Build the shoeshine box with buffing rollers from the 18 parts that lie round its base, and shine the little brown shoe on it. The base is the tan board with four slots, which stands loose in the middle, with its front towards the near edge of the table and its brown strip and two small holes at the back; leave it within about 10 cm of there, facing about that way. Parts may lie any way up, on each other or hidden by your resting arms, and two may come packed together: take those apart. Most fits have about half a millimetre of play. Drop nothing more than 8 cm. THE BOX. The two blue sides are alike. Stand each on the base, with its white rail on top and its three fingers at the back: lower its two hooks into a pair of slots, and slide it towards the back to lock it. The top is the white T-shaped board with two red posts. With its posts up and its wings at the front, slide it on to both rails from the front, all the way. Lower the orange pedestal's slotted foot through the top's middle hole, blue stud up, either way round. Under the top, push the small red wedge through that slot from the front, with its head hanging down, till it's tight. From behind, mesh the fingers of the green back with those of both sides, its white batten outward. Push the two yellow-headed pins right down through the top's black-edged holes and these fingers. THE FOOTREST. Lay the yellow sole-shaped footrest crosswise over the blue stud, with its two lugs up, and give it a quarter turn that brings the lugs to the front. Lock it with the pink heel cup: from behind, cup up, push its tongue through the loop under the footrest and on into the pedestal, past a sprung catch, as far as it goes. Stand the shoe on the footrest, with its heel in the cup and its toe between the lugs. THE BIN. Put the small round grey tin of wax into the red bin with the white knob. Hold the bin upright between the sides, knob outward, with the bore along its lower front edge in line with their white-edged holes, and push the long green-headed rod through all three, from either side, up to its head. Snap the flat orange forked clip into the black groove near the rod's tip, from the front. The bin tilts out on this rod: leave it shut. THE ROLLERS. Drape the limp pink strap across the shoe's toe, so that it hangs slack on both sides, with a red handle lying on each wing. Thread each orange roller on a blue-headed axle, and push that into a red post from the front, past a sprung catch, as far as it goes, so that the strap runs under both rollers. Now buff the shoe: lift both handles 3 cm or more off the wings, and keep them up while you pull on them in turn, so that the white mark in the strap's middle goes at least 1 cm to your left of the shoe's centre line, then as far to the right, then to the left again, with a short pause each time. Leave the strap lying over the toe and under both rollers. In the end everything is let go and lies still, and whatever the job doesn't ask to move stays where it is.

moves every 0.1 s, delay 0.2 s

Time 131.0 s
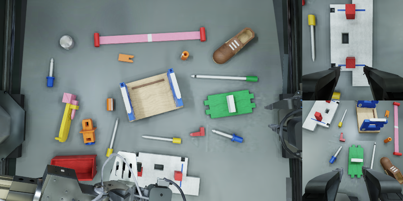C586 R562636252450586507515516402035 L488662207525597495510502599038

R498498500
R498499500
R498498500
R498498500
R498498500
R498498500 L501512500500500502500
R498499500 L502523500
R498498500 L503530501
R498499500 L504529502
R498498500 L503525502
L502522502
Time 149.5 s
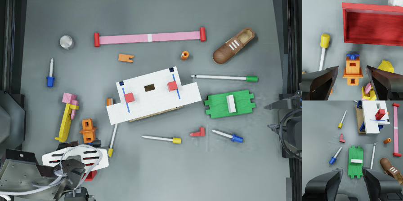C586 R562636252450586507515516402035 L452668231497598520599501510046

L496504500
L496504501
L496503500
L496503501
L497503501
L496504501
L496503501
L496503500
L496503500
L496504501
L496503501
L496503500
L496504501
L496503501
L496504501
L496503500
L496503500
L496504501
L496503501
L496503501
L494513504501499503500
L491522508501498504500
L491526509501498504500
L492524508501498504500
L492521506501499503500
L493519504
L493514503
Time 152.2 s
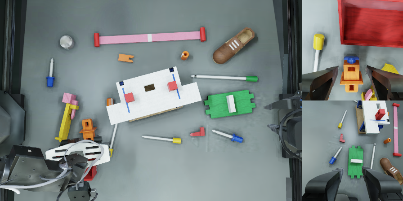C586 R562636252450586507515516402035 L451674233496598520599502511046

L493510503501498503500
L496505502500499502500
L498502499500500501500
L498502499500500501460
L498502499500500501460
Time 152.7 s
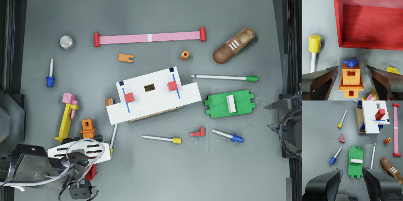C586 R562636252450586507515516402035 L451677234496598520599502511046

L498503499500500501467
L498502499500500501473
L498502499500500501473
L498502500500500501473
L498502500
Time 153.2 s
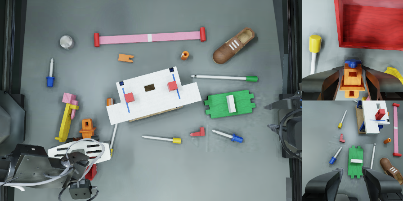C586 R562636252450586507515516402035 L451677234496598520599502511028

L498502499
L498489499
L497475499
L500455500498499496490
L502443501496498491490
L503437502493497484490
L503437503491497480490
L508436504489495480490
